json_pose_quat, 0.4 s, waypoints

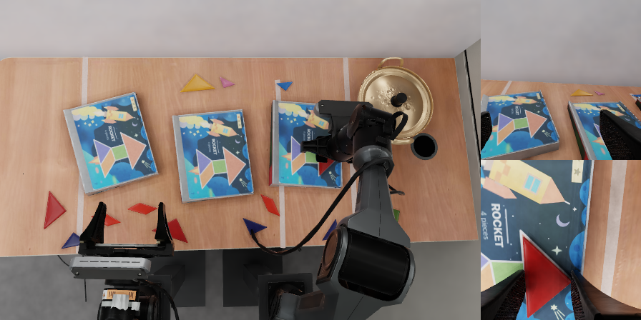R 315 -249 38, -4 1 -100, -2 -100 -1, 40. L 184 150 157, 98 -2 -20, 0 -100 10, 100. Camera 146 5 853, 19 -7 -98, 1 -100 7
{"right": {"position": [0.315, -0.249, 0.038], "rotation": [0.003, -1.000, 0.008, 0.021], "gripper": 0.040}, "left": {"position": [0.184, 0.150, 0.157], "rotation": [0.038, 0.773, 0.029, 0.632], "gripper": 0.100}}

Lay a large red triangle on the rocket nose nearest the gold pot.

{"right": {"position": [0.315, -0.248, 0.037], "rotation": [0.003, -1.000, 0.007, 0.021], "gripper": 0.055}}
